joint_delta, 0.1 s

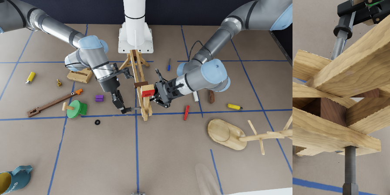R joints 33 -53 82 -43 81 -35, 617 -64 150, 65 34 -68, 70 10 71, 18. L joints -47 -134 -65 -149 -138 -18, 568 75 148, -5 -58 -81, -89 -34 30, 0. Camera 807 5 703, -41 7 -91, 6 100 5

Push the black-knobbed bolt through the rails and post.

R498503498498498501482 L500500500500500500499
